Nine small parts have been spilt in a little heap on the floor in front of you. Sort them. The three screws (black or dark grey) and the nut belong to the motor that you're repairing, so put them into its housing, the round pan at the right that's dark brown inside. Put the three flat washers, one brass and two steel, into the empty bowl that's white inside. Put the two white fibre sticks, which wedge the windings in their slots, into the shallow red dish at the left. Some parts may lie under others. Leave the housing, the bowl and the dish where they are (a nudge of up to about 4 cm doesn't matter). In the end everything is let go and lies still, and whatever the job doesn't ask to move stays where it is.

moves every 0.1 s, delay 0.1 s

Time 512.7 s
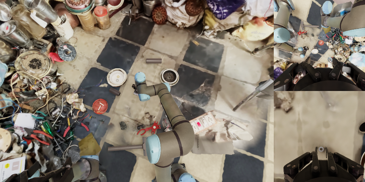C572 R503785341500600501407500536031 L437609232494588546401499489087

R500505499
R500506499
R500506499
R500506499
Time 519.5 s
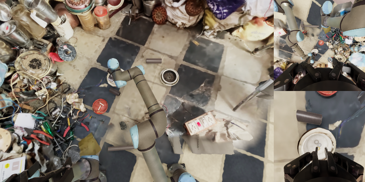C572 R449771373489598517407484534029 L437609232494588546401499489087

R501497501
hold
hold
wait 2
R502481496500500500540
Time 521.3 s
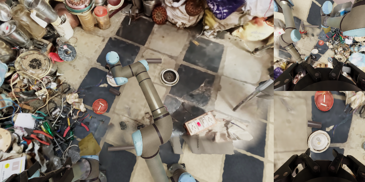C572 R454743367489598518407483534087 L437609232494588546401499489087

hold
hold
hold
hold
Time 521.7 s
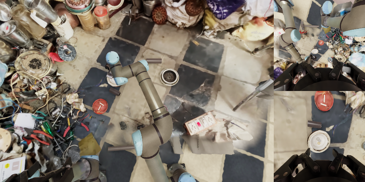C572 R454743367489598518407483534087 L437609232494588546401499489087

hold
hold
hold
hold
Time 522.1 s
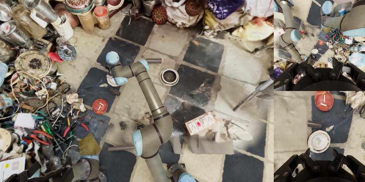C572 R454743367489598518407483534087 L437609232494588546401499489087

done
